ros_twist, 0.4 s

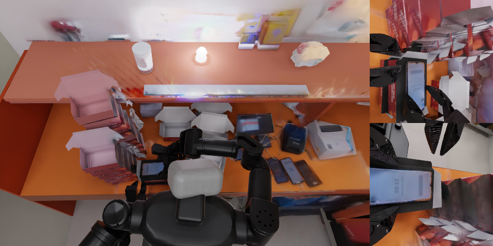R 309 187 141, -15 53 -84, 98 17 -7, 84. L 214 260 173, 82 11 -56, 14 -99 1, 18. Camera -101 19 1321, 52 3 -85, 9 -100 2

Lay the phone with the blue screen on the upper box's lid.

right_twist: {linear: {x: 0.005, y: -0.022, z: 0.063}, angular: {x: 0.08, y: -0.02, z: 0.00}}
right_gripper: {position: 0.092}
left_twist: {linear: {x: 0.000, y: 0.000, z: 0.000}, angular: {x: 0.00, y: 0.00, z: 0.00}}
left_gripper: {position: 0.019}
